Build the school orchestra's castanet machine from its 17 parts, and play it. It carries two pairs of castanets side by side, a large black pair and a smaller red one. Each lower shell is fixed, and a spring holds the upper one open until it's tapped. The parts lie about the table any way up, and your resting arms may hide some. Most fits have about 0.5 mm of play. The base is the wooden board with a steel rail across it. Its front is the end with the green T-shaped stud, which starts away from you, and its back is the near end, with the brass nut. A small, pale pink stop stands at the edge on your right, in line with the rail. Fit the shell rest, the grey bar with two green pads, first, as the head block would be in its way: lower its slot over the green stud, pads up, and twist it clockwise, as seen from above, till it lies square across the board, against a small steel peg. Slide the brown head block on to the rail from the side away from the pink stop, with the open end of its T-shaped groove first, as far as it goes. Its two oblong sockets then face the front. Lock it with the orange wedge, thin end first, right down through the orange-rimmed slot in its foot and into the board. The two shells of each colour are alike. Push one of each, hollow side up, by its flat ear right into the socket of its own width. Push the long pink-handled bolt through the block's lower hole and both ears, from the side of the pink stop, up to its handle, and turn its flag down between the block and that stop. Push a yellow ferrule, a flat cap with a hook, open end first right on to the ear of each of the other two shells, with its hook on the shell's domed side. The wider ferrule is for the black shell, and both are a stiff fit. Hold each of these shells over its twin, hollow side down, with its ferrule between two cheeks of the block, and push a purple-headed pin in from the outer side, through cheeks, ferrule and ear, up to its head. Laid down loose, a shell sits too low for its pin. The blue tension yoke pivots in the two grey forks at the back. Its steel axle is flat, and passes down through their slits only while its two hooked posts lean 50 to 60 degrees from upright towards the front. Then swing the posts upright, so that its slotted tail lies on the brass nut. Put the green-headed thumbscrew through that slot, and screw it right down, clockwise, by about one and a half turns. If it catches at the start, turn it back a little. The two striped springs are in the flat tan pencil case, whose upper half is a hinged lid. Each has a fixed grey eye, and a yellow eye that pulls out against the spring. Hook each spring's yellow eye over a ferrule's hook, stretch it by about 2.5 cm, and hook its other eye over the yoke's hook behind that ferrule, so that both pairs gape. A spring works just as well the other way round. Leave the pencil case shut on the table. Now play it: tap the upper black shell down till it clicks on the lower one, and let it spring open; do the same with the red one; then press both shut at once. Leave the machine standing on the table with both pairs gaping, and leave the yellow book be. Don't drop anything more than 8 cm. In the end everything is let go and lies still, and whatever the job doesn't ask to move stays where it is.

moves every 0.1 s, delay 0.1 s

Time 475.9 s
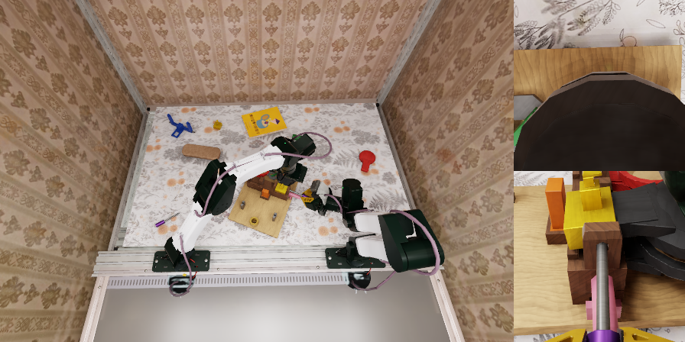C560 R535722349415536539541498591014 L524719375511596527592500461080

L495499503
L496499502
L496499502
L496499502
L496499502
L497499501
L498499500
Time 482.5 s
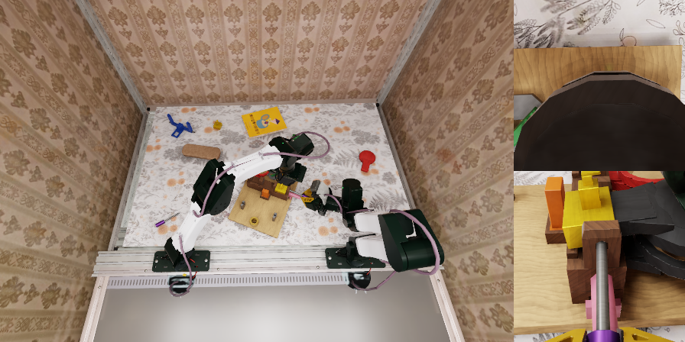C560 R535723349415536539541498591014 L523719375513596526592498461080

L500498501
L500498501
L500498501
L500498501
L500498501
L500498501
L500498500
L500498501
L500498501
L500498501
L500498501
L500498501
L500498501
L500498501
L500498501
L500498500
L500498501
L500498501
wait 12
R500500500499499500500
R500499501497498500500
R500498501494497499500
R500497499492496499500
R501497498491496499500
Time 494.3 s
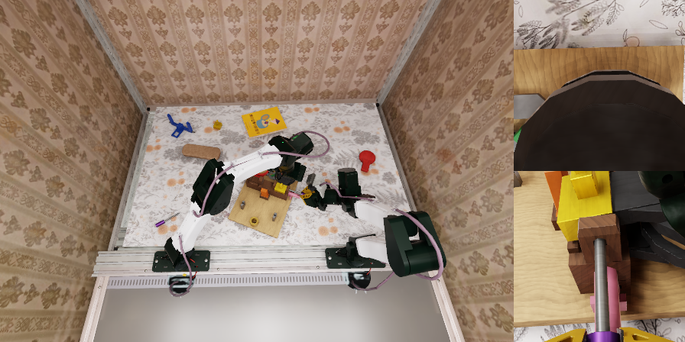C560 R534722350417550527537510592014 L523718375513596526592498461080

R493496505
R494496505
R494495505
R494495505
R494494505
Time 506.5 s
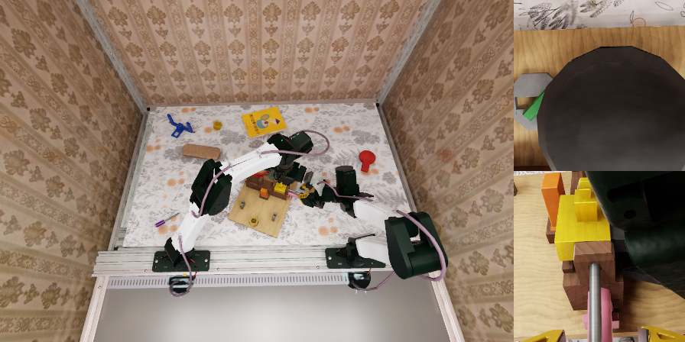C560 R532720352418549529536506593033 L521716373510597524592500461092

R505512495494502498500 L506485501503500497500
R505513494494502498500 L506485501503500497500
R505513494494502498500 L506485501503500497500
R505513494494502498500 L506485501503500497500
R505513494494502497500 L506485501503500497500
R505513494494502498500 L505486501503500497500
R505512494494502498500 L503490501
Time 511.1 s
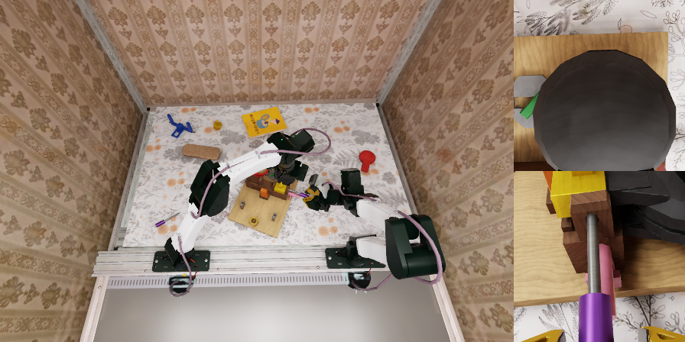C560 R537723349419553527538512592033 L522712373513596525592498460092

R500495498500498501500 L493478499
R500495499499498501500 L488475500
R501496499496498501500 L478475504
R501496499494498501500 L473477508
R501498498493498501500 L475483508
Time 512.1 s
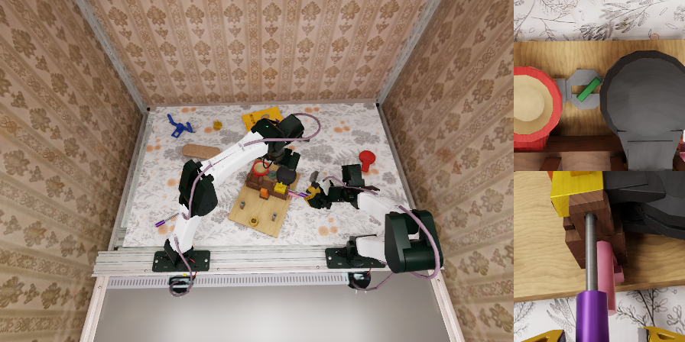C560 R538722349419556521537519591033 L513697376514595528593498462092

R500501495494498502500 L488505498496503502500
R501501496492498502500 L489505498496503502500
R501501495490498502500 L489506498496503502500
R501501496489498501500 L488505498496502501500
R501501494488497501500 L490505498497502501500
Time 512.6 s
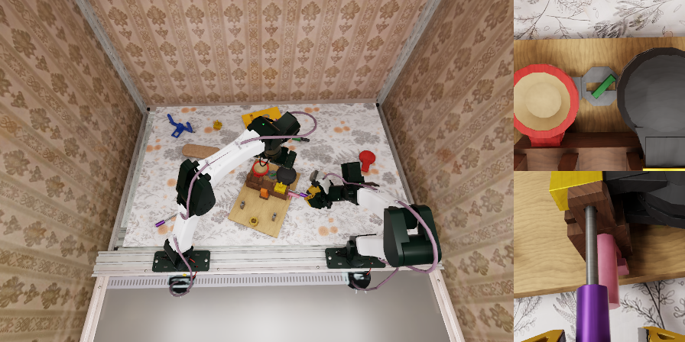C560 R539722349420557516536525590033 L510696377513595528592499462092

R502502493486497501500 L492505497497502501500
R502502492487498502500 L494507497496502501500
R501502491489498502500 L495508497496502501500
R500501490491498502500 L495509497496502501500
R500500492493499502500 L495508497496502501500
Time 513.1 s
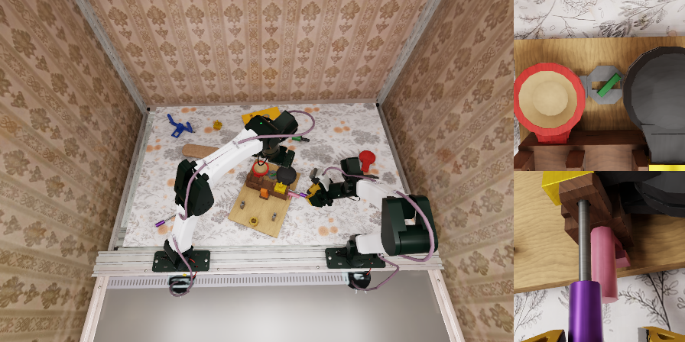C560 R540723349420559509535534587033 L509695377513595528592499462092

R500499494495499502500 L495508497496502501500
R499499495496499502500 L495508497496502501500
R500499496496499502500 L495508497496502501500
R500499496496499502500 L496508497497501500500
R499499496497499502500 L496508497497501501500
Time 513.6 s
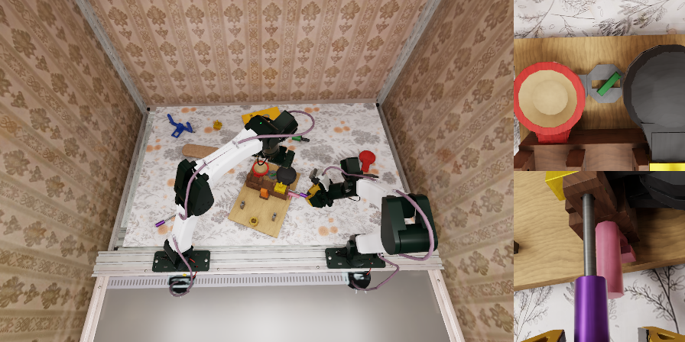C560 R540723348420560508535535587033 L508696377513595527592499461092

R499499496496499503500 L498505498
R500499496496499503500
R500499496496499503500
R500500496496499502500
R499499496497499502500
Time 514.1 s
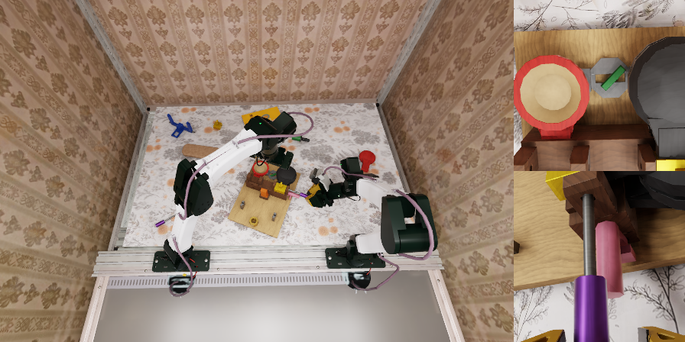C560 R540723348420560508535536587033 L507697377512596526592499461092

R499499496497499502500
R499499496497499502500
R499499496497499502500
R499499496497499502500
R499499496497499502500
R499499496497499502500
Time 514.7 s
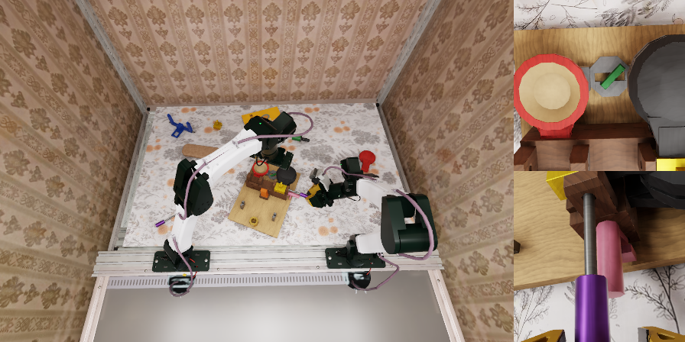C560 R540723348420559507535536587033 L507697377512596525592499460092

R499500497497500502500
hold
hold
hold
hold
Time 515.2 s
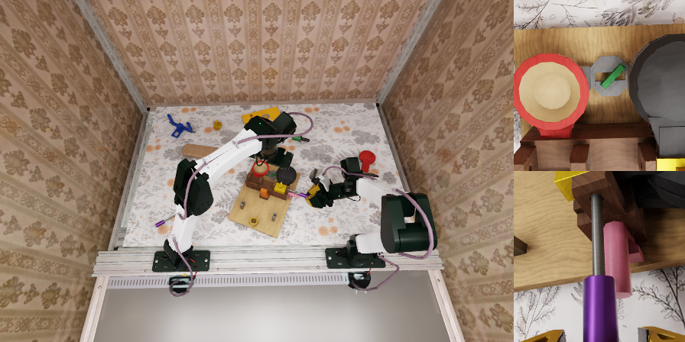C560 R539723348419558506533538586033 L507697376512596525592499460092

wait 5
R499501500
R498501500
R496501501
R494500502
R493500503
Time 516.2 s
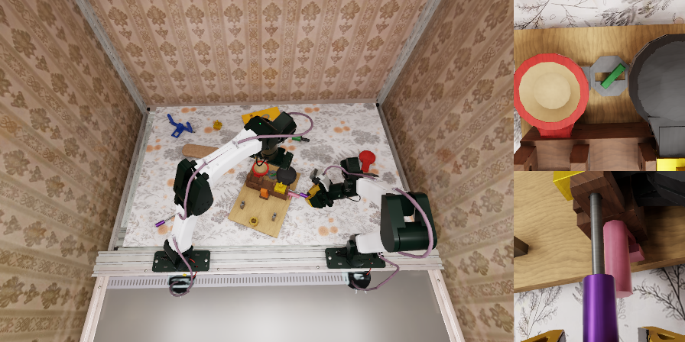C560 R539723347419558506534540585033 L507698376512596525592499460092

R492501503
R492501504
R493501505
R493502505503500499500
R495502505503500499500
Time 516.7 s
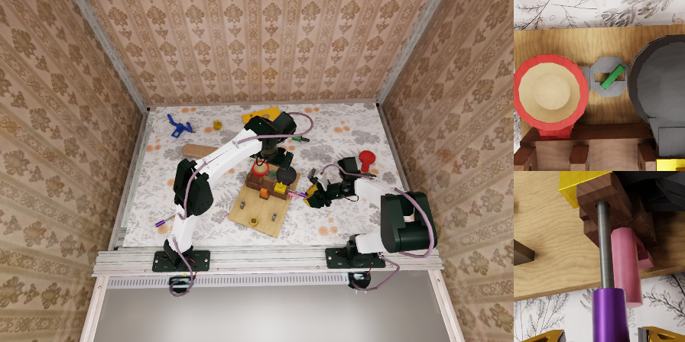C560 R537722347418558504534542584033 L507697377512596525592499460092

R496503505503500499500
R497503505503500498500
R497503504503499498500
R498502504504499498500
R499502504504500498500
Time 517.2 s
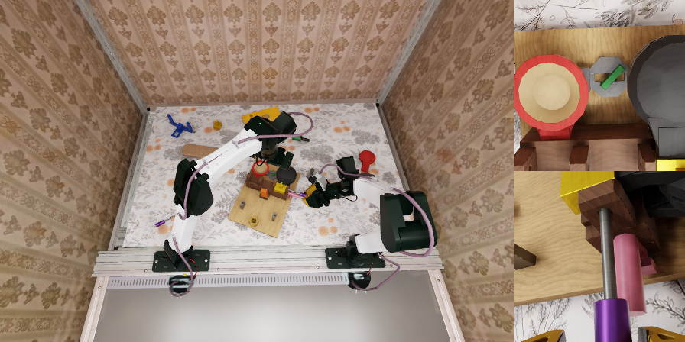C560 R536723347418557503534543584033 L507697377512596525592499460092

R499502505504500498500
R499502505504500498500
R499502505504500498500
R499502505504500498500
R499502505504500498500
R499502504503500498500
R500502502
R500502501
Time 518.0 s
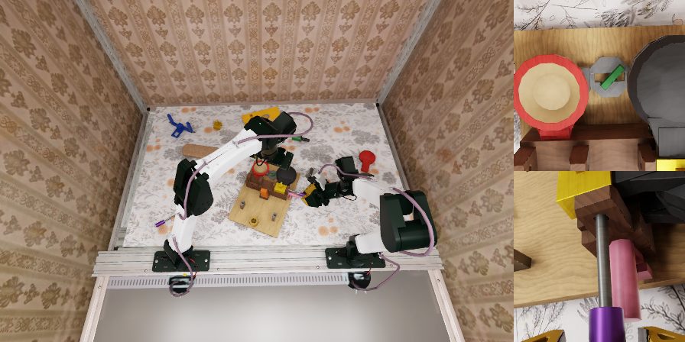C560 R536723348418558505534541585033 L507697377512596525592499460092

hold
hold
hold
hold
hold
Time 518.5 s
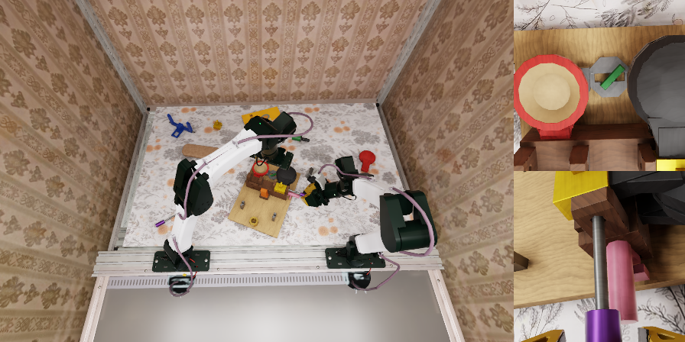C560 R536723349419558505534540585033 L507697377512596525592499460092

hold
hold
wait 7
R500500500500500500495
R500500500501500500495
R500500500501500500494
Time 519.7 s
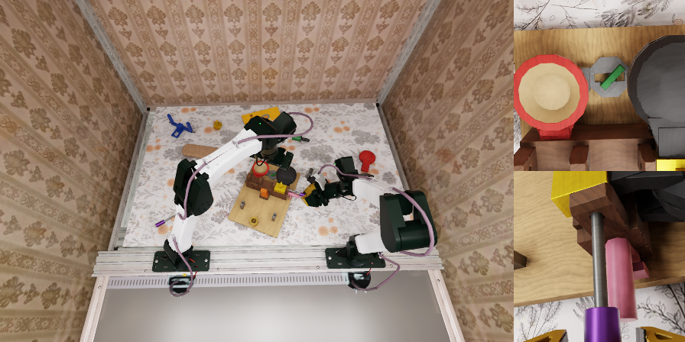C560 R536723349419559505534540585029 L507697377512596525592499460092

R500499500501500500494
R500499500500500500494
R500498501501500500494
R500498501501500500494
R500498501501500500494
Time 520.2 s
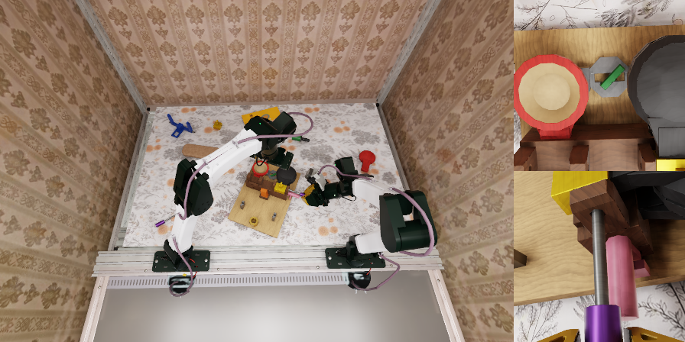C560 R536724348419559505534540585019 L507697377512596525592499460092

R500498501501500500494
R500498501501500500494
R500498501501500500495
R500498501501500500495
R500498501500500500507
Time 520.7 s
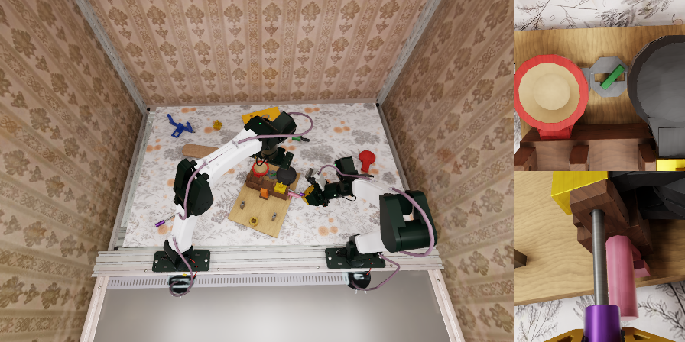C560 R536724348419559505534540585014 L507697377512596525592499460092

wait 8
R500498501
R500498502
R500498502
R500498502
R500498502
R500498502501500499500
R500497502500499498500
R500497501500499496500
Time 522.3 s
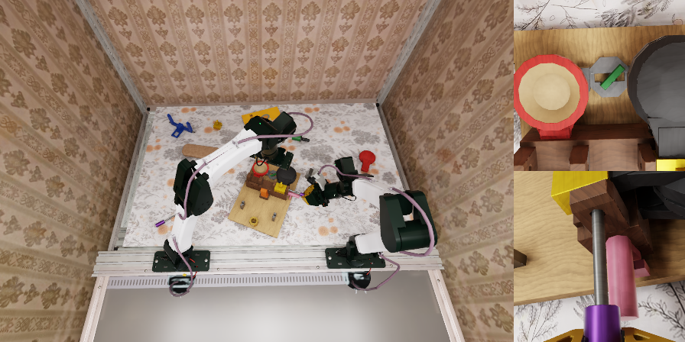C560 R536723348420559505534540585014 L507697377512596525592499460092

R500497501499499496500
R500498500499499496500
R500498500499499496500
R500498500499498495500
R500498500499498496500
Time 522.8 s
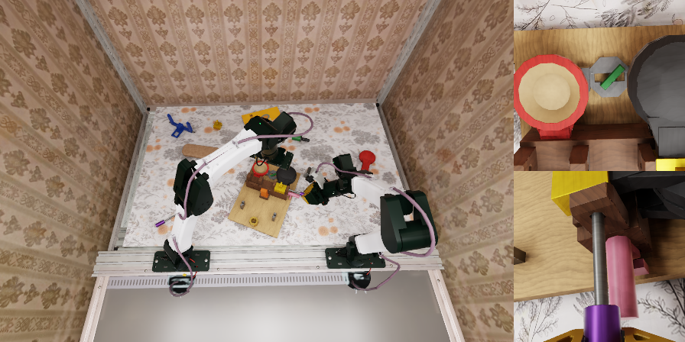C560 R536723349423564503536539585014 L507697377512596525592499460092

R500498500499499496500
hold
hold
hold
hold
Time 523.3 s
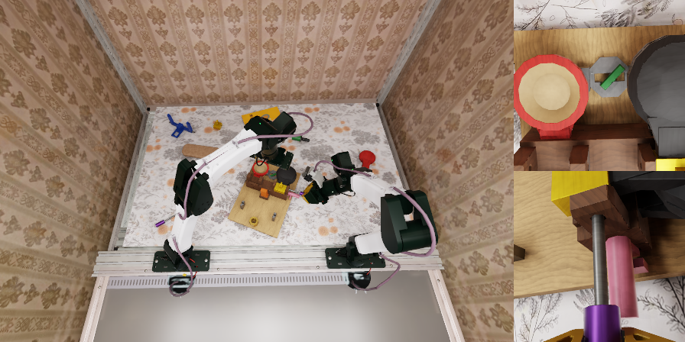C560 R536722349425566502536539585014 L507697377512596525592499460092

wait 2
R499501500
R497501501500500501500
R495501502
R494501503501500502500
R492501502
R491502503501500503500
R490502504501499503500
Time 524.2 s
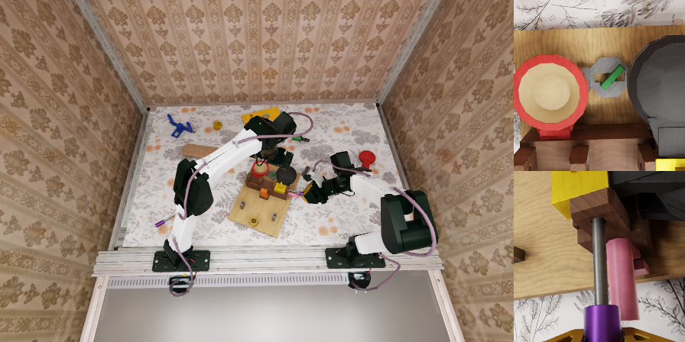C560 R535722349426567502537539584014 L507697377512596525592499460092

R489502505502499504500
R488502505502499504500
R486502506503499505500
R485502507503499505500
R484501508504499506500
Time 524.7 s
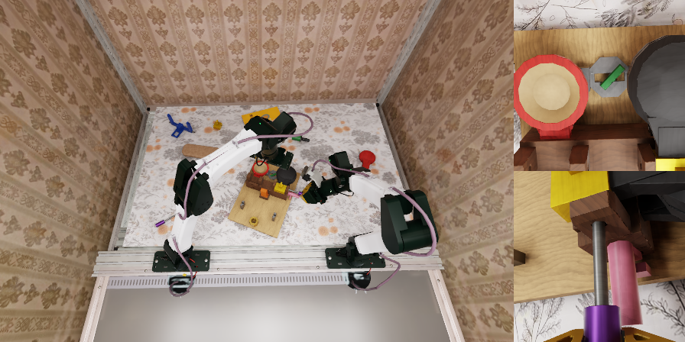C560 R534722349426567501538540583014 L507697377512596525592499460092

R484501509504498507500
R484501509504498507500
R484501509505498507500
R487501507503499507500
R492501504502499506500
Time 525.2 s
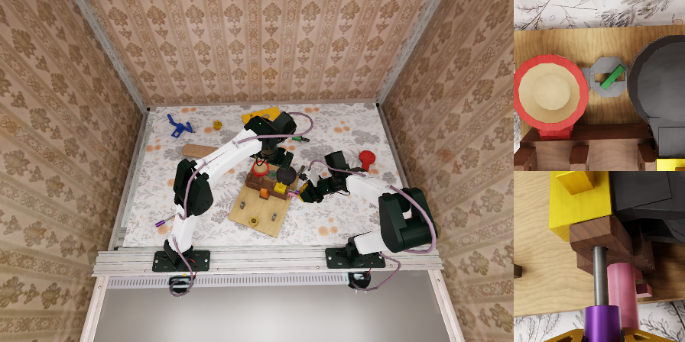C560 R531722350426567502537538585014 L507697377512596525592499460092

R493501503501499506500
R494501503501499506500
R494501503501499506500
R494501503501499506500
R494501502501499506500
R494501502501499506500
R495500502501499505500
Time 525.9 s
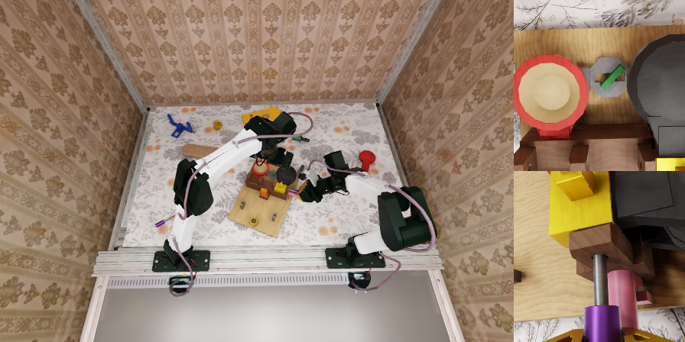C560 R531723351425566502536538585014 L507697377512596525592499460092

R496500502501500504500
R496500502501500504500
R496500501501500504500
R496500501501500504500
R496500502501499504500
R496500501501499504500
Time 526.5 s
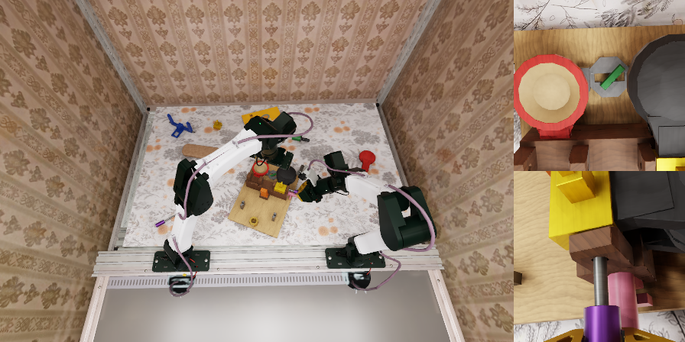C560 R531723351424566502536539585014 L507697377512596525592499460092

R496500502501499504500
R496500502502499504500
R496500501501499504500
R496500501501499504500
R495500502501499504500
R495500502501499504500
R493500503501499504500
R492500504501499504500
R491500504501499503500
R491499505501499503500
R490499505
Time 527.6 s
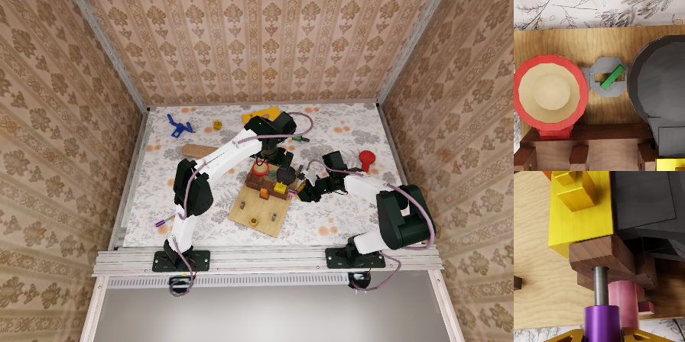C560 R529723351424565502535539585014 L507697377512596525592499460092

R490499505
R490499506
R491499506
R491499506
R491499506
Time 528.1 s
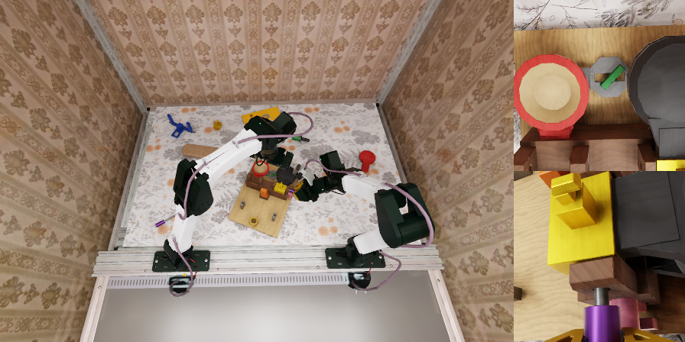C560 R527723352423564502535539585014 L507697377512596525592499460092

R491499506
R492499506
R494499505
R495499504
R495499504
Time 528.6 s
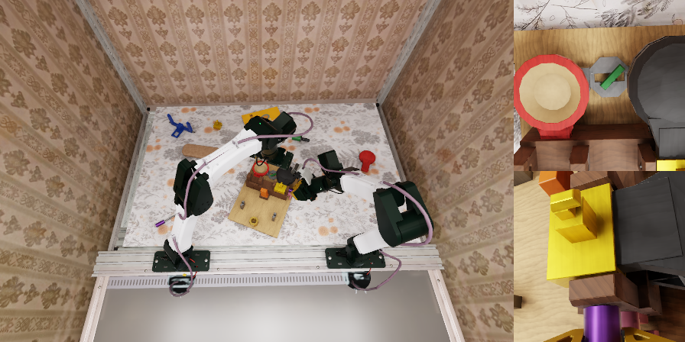C560 R526723352423564502535539585014 L507697377512596525592499460092

R495499504
R496499504
R496499504
R496499504
R496499504
R496499504
R496499504
R496499504
R496499504
R496499504
R499500502501500500500
R502500501500501500500
hold
R501500501500501500526
R501500501500501500526
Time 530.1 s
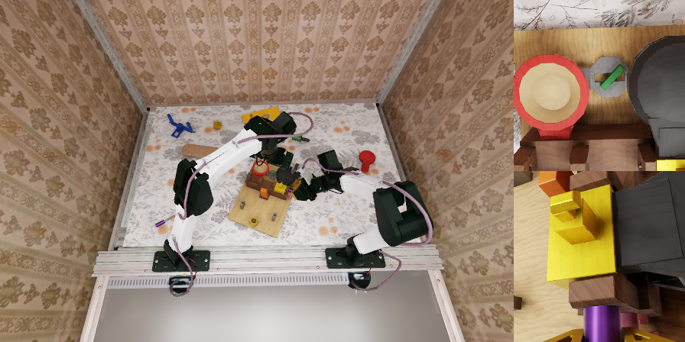C560 R526723353423564502535539585020 L507697377512596525592499460092

R501500501500501500515
hold
hold
hold
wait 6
R502499499 L495501505501500498469
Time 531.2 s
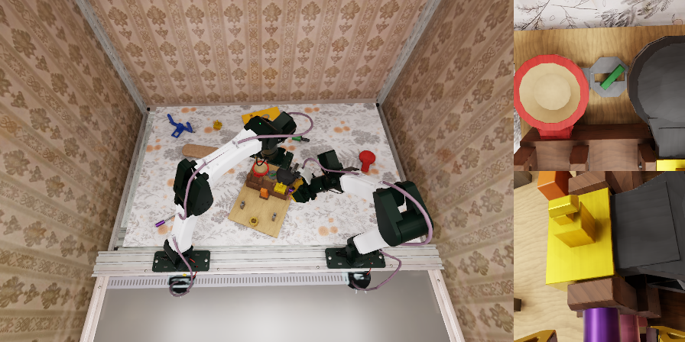C560 R525723353423564502535539585040 L507697377512596525592499460092

R503497499 L490502509502500497469
R506491500 L479504518504499494484
R510484501 L474502527507500491500
R511482501 L478499527508501490500
R514479501 L481497531511502489500
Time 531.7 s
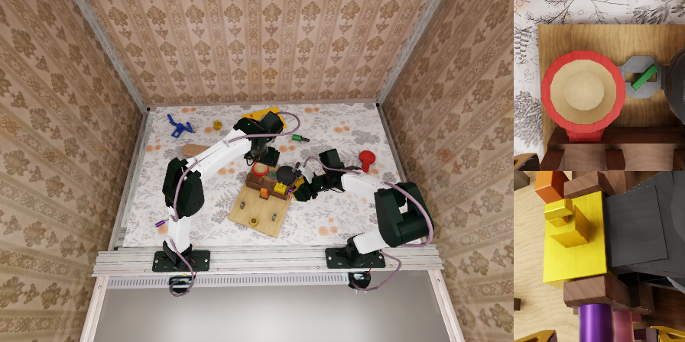C560 R527721354423564504537539585040 L498701380514596526593496464062

R516480498497499499500 L483498531512503488500
R519479498496500498500 L480501532513503488500
R514484494496499499500 L487498528511503491500
R516487495495501498540 L488496530512504491500
R519491497494504496540 L487496531514504491500
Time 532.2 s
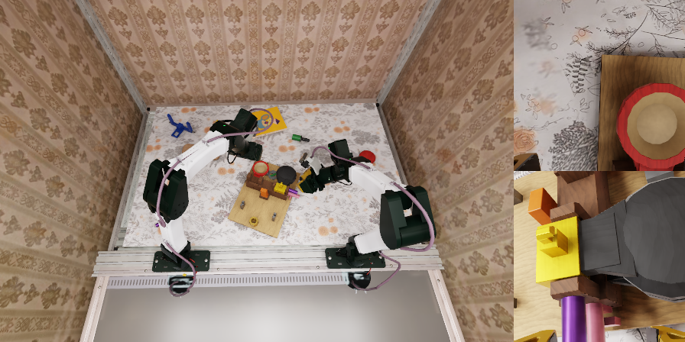C560 R532714358424565507540537584050 L485703390522591535594490467062

R524490501493506495532 L480499531515504491500
R519492500494505495513 L485496527513503493500
R522496501494506493507 L485494530515504493500
R525500502492508492500 L485493532516504493500
R530501506491511490500 L479496533517504493500
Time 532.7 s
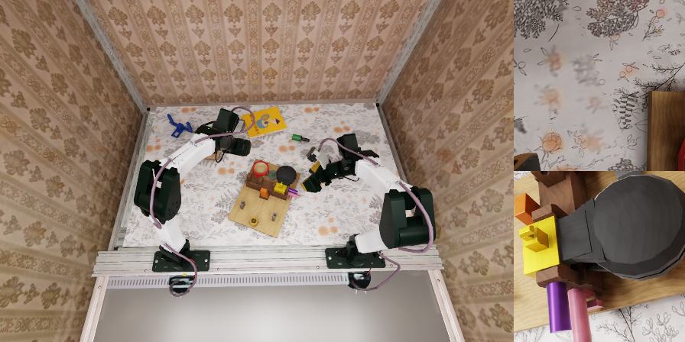C560 R539710362427567511548539579092 L475706398528585545593487466062

R524502504492509492500 L484494529515503494500
R524505503490510491500 L484493530516504495500
R526507503488511491500 L484492531518504495500
R531507507487514491500 L479494534520504496500
R525506504489511492500 L483493529517503497500
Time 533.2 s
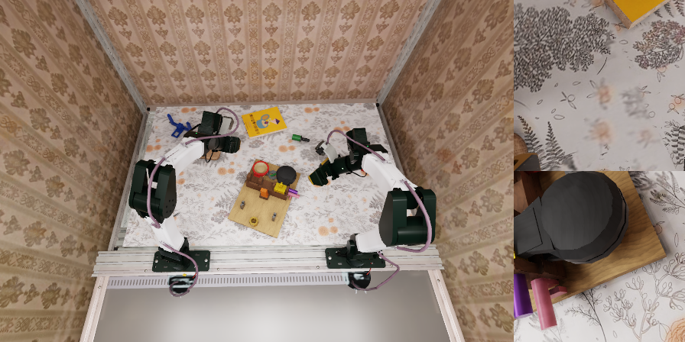C560 R548708367434573518560537571092 L464709406531577555593487465062

R525507503488512492500 L482492531518503498500
R526507503488512492500 L482494533519504498500
R531506507487515492500 L476500534519504499500
R525507503489512493500 L481503529515503500500
R526507503488513493500 L482508530515503501500
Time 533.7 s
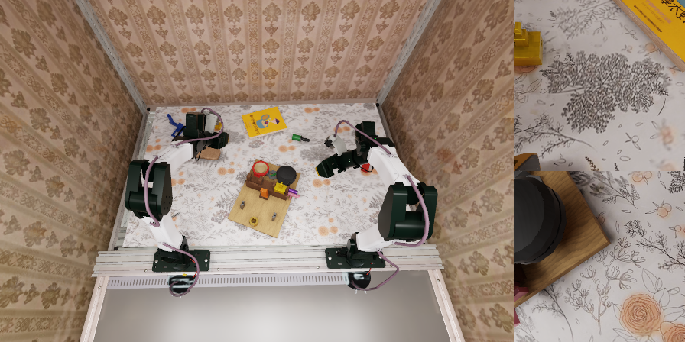C560 R557707373443579523573536558092 L452707415532566569593492465062

R528507503487514492500 L482512531515503502500
R532506507487516491500 L477515533516503502500
R538505510487518490500 L476521534513501503500
R541505511486521490500 L480524534511500503500
R534507506487517492500 L493518526509501503500
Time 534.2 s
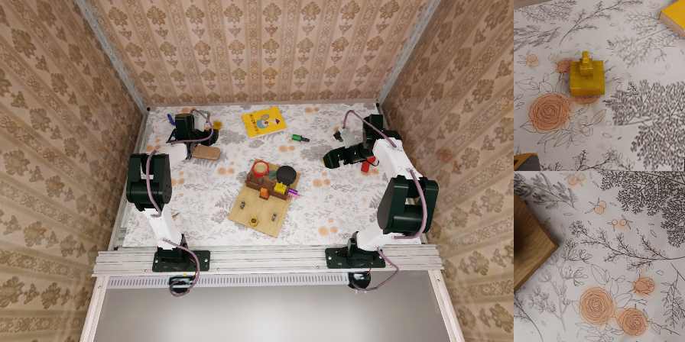C560 R567706379454584527585533542092 L441711425529557577594498467062

R535507505486518491500 L503518523505502502500
R537507506485519491500 L507516523502501501500
R532507504487516492500 L507512522
R536507505487518491500 L506511519501499500500
R538508504486520491500 L505511515
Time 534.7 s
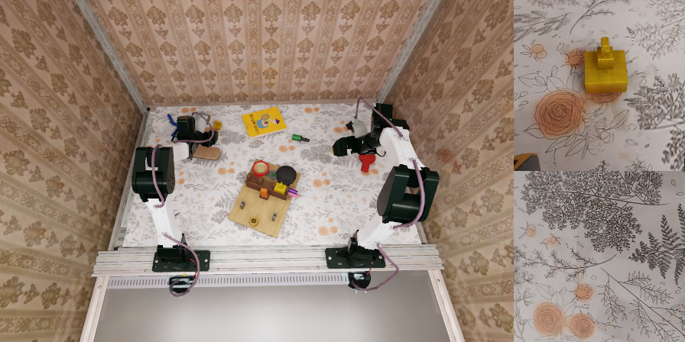C560 R578705387467590529594528521092 L439719429528558577594499467062

R533507503488517492500 L505509514501499501500
R536507504488519492500 L505508513
R539507505487521491500 L505505512
R533507503488517492500 L505505511
R537509503487519491500 L504506510
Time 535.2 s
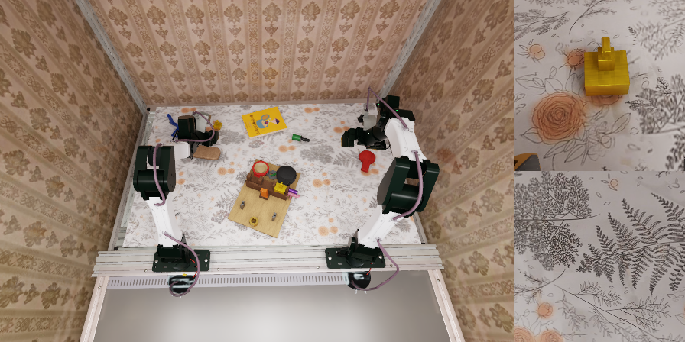C560 R590704393480593529598521499092 L440720430528558577594499467062

R539511503487521491500 L504507509
R533510501488517493500 L504507509
R532518496488516493500 L504507509
R529522492488515493500 L504507509
R526522493488513494500 L505507509
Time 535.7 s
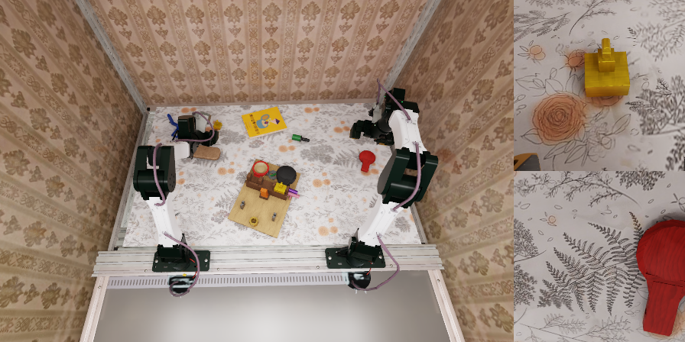C560 R600705399492596527597514479092 L440720431528558577594499467062

R524523493490511494500 L504505508
R521522492491509495500 L502501506
R519521490492507495500 L500497507
R517522490492506496500 L500496507
R515523491492505496500 L500497507
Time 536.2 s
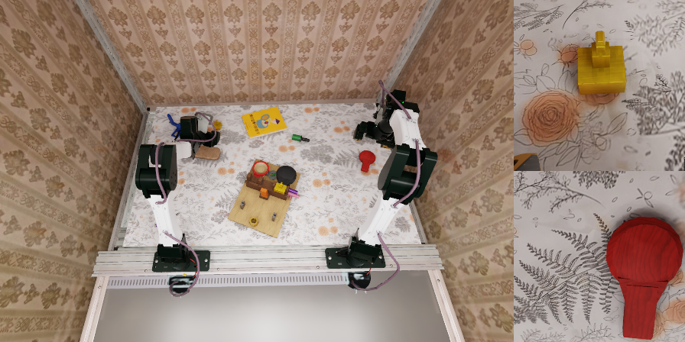C560 R605709399497597523595510469092 L441723431528559576594499466062

R513523491492505496500 L500498506
R513524491492504496500 L500498505
R513525491492504496500 L500498506
R514525491492504496500 L500498505
R513523491493504497500 L500498505
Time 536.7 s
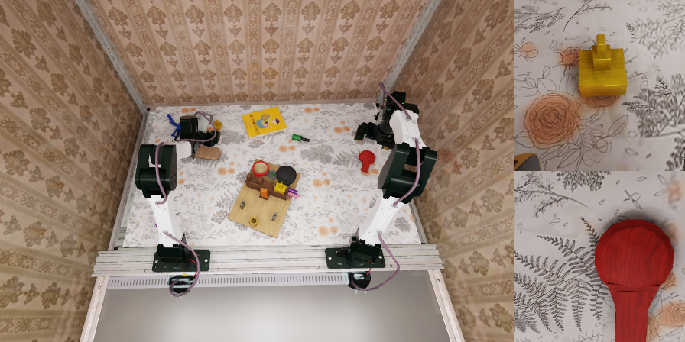C560 R607711399499598522594508467092 L441722431528559576594499466062

R511520490493504497500 L500498505
R510518490493503497500 L500498505
R509517491493502497500 L500498506
R508517491493502497500 L500498505
R508517490493502497500 L500498504
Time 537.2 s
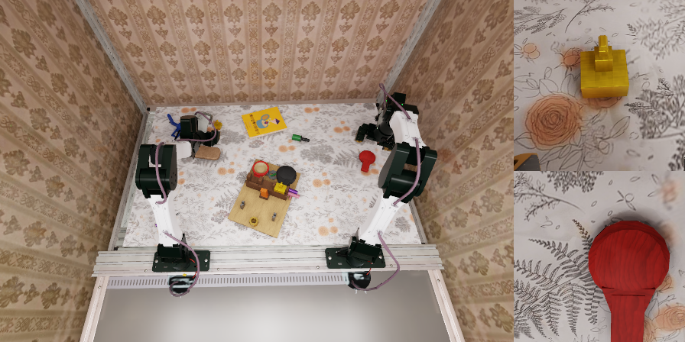C560 R608712399500598521593508465092 L441722432527559576594499467062

R508516491493502497500 L500498503
R508516490493502497500 L501498503
R508516490493502497500 L501499503
R508516490493502497500 L501499503
R508517490493502498500 L501499502
R508517490493502498500 L501499502
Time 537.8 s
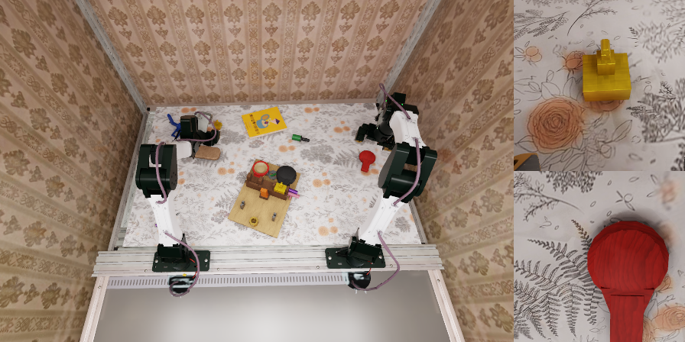C560 R608713399500598521593507465092 L440722432527558577594500467062

R507515491494502498500 L500499502
R506512492495502498500 L500499502
R505511493495502498500 L501499502
R505510494496501498500 L501499502
R505510494496501498500 L501499502
